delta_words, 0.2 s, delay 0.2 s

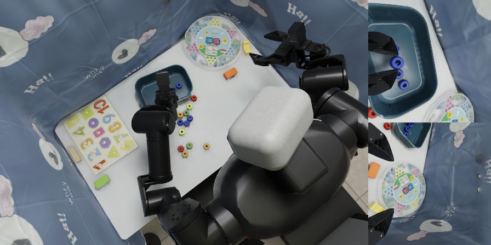R 278 910 531, -62 57 54, 64 -4 77, 92. L -82 1078 404, -10 78 61, 99 -1 16, 27. Camera 1157, 0 97 23, 100 0 0

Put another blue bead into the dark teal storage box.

L left 25 down 52 away 45 tipnear 1 cw 3 tipleft 1 close 17
